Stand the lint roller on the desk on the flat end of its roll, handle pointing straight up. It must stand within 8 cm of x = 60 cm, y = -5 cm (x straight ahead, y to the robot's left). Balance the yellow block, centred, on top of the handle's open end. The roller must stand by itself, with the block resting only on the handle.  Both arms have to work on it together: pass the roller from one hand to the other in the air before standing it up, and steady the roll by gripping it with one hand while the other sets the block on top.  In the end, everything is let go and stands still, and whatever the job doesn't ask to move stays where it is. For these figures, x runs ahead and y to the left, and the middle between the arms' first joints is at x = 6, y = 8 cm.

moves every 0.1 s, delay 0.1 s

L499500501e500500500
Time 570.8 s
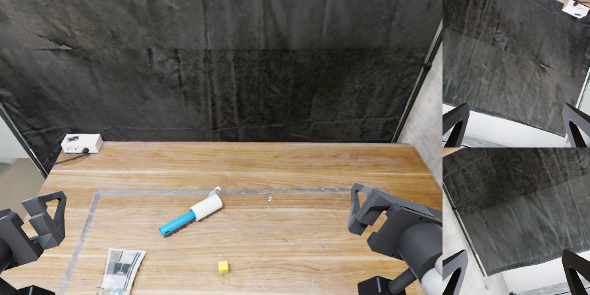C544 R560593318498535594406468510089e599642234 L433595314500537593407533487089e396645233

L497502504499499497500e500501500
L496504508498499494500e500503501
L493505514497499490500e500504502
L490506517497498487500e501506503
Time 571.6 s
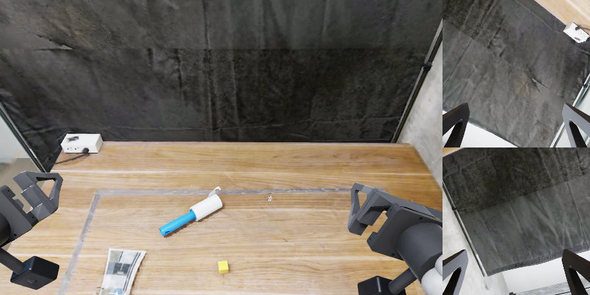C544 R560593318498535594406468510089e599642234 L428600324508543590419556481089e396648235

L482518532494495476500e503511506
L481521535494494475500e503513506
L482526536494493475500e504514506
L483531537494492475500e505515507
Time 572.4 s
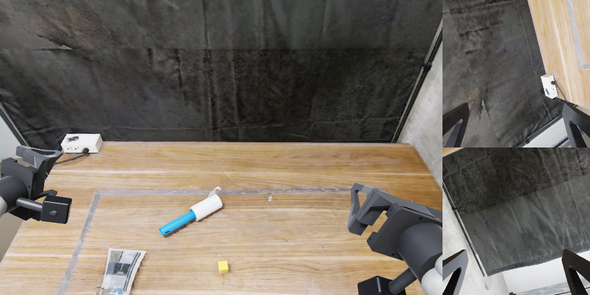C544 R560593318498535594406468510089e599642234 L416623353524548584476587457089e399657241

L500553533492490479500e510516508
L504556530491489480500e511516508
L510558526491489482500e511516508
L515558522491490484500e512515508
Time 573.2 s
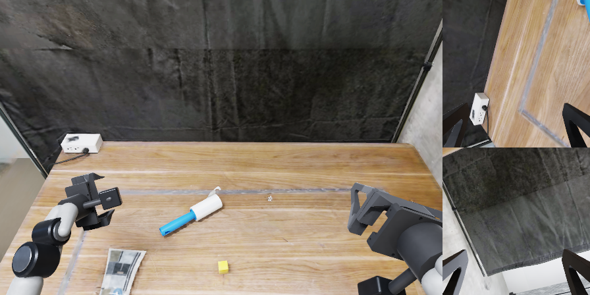C544 R560593318498535594406468510089e599642234 L426670373526558577531571436089e407669248

L532546502492493493500e514511506
L533542499493494495500e513510506
L533536496494494496500e513509505
L532532493494495496500e512508504
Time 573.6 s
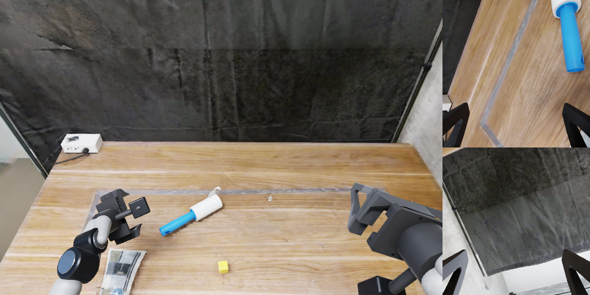C544 R560593318498535594406468510089e599642234 L439689373525564572543560432089e412673250

L530527492494496497500e512507504
L527522492496496499500e511506504
L525517492497496499500e510505503
L521514492497497499500e508504503
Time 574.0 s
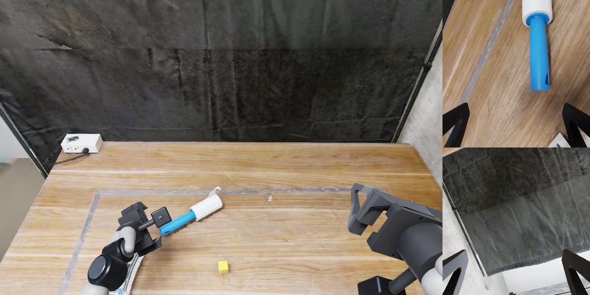C544 R560593318498535594406468510089e599642234 L451700370524569568548552430089e416675252

L516510494e507503502
L512507496499499500500e505503502
L507505497e504502501
L503502499e503501501
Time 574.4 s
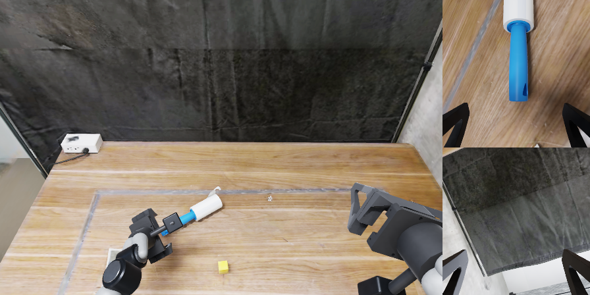C544 R560593318498535594406468510089e599642234 L458704367524571567550550429089e418676252

hold
hold
hold
hold
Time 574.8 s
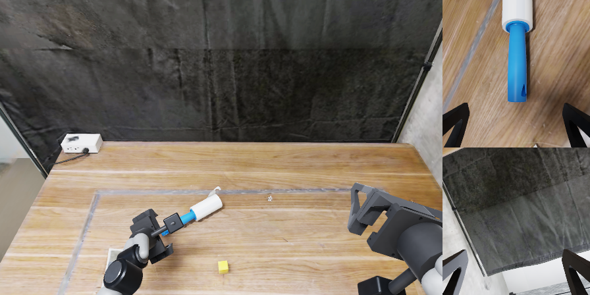C544 R560593318498535594406468510089e599642234 L458705367523571567550550429089e418677253

hold
hold
hold
L505510509500500500466
L509519519500500500465
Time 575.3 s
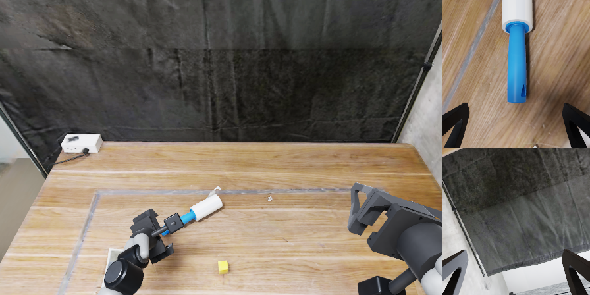C544 R560593318498535594406468510089e599642234 L458705368523571567551550430083e419677253

L512523524500501500478
L512516525
L509507517
L509506513
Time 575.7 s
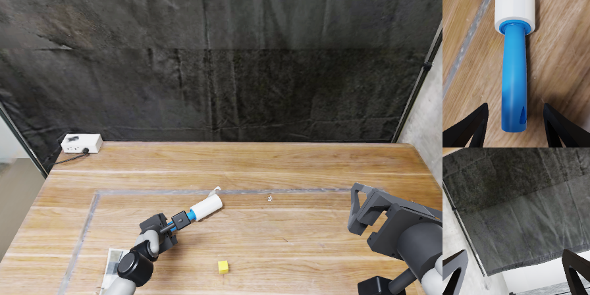C544 R560593318498535594406468510089e599642234 L461715376522572566551549429053e424678259

L508508513
L507511513
L507507511
L506504509
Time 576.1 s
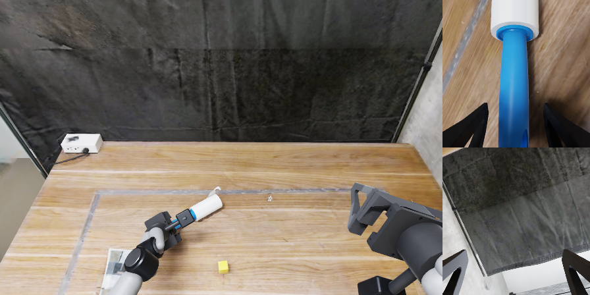C544 R560593318498535594406468510089e599642234 L463719380522572566551549429053e428679263

L506502508
L505503507
L505502506
L505502506
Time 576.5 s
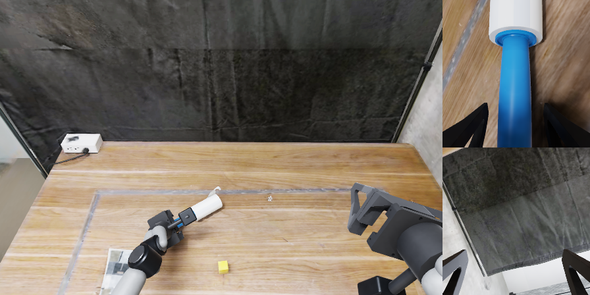C544 R560593318498535594406468510089e599642234 L464721383522572566551549429053e430679266

L504502506
L503502504
L502502500500501500463
L501501499500501500463
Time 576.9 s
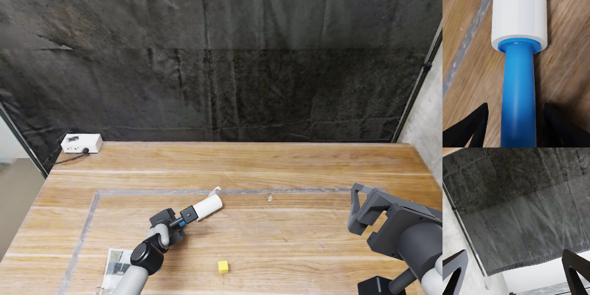C544 R560593318498535594406468510089e599642234 L465722385522571567551550430047e431679267

L501500499500501500475
L501499499500501500487
L501500499500501500487
L501500499500500500487
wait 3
R498502502500499500500 L500494500
R496504504499498499500 L500488500
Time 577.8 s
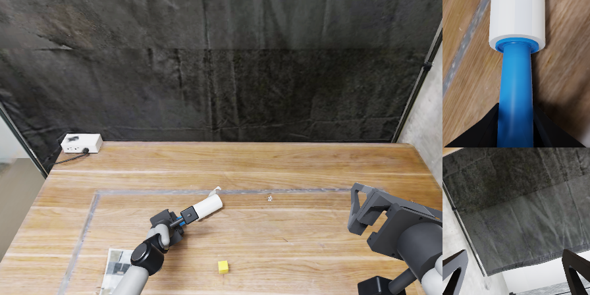C544 R560593318497535594406468509089e599641234 L465721385523571567551550430029e431679267

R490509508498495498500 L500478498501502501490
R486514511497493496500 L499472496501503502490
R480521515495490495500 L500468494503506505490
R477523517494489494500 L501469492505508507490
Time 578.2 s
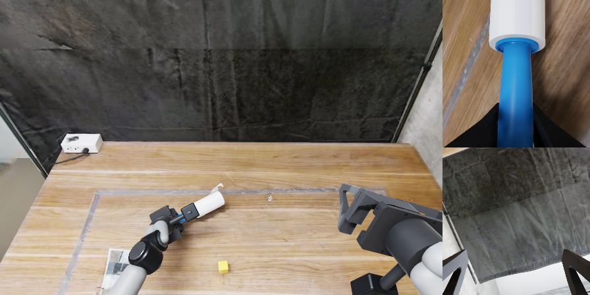C544 R556597321491538592405470503089e599641235 L466713383524570567547552429029e428677266

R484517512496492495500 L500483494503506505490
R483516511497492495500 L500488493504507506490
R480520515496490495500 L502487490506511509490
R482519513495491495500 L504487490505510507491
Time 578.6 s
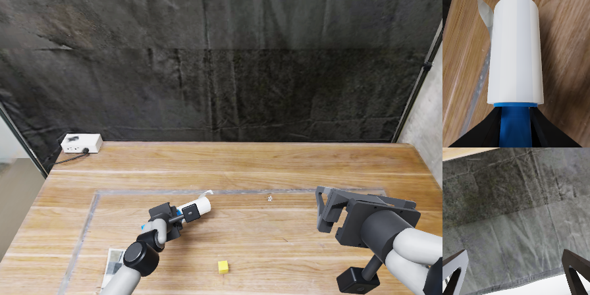C544 R549604326483543588403475493089e601638237 L468705380525568569535560428023e422674265

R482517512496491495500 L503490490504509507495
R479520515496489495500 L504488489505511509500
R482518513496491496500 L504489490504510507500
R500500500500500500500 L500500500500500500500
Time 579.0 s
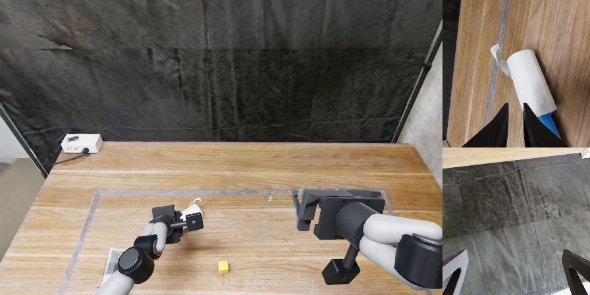C544 R542612332474550582404479482089e602633241 L470699376529565570518568429014e416671263

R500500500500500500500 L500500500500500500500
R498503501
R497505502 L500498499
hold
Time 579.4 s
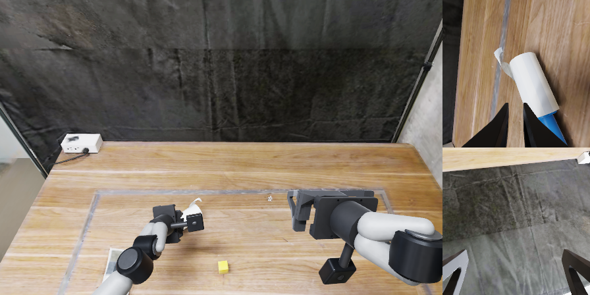C544 R541613332473551582404479481089e603632242 L471698376529565570517569429014e415670263

hold
L495502497499499500540
L492504494499497499540
L483505489497494497540
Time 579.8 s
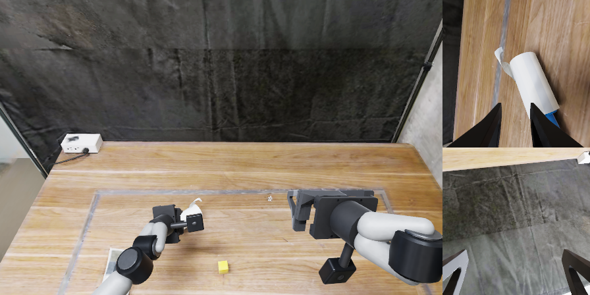C544 R541613332473551582404479481089e603632242 L471698375530565570516569429037e415670262

L474511484495490495534
L468513480495488495522
L470514477495488494509
L475513481495490495500
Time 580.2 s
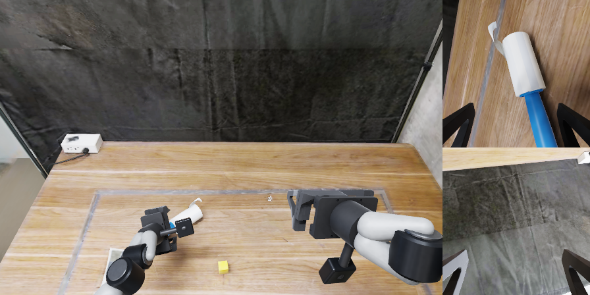C544 R541613333473551582404479481089e603632242 L463701369526566570529564429079e413672255

L477511484495491496500
L480508486496491495500e495500485
L481507487497491496500
L485507489497493497500
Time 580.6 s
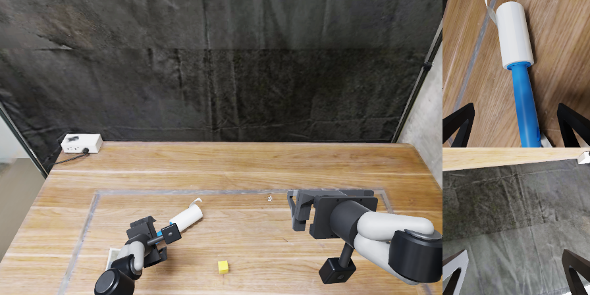C544 R541613333473551582404479481089e603632242 L455704363522569569541558430079e412673248

L487505492497494497500
L488504494498494498500
L490504494498494498500
L492504495498495498500
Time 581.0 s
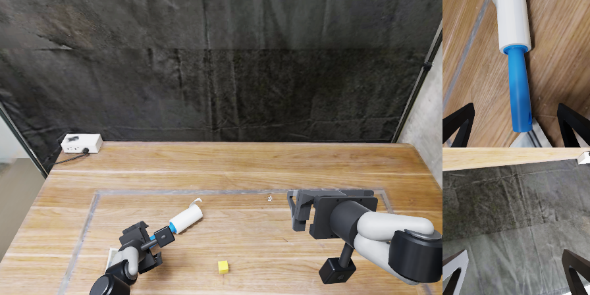C544 R541613333473551582404480481089e603632242 L451706359520570569548554431079e412673244

L491503496499495498500
L492502497499495497500
L492502496499494497500
L494501498499496498500e499499499
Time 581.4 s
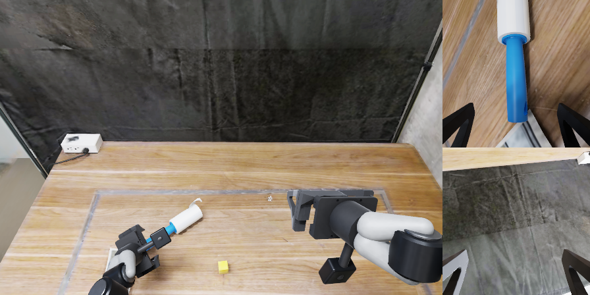C544 R541613332473551582404480481089e603632242 L449707358518571568553552432079e412674242

L497500499e497498501
L496500501
L496500500
L497500500
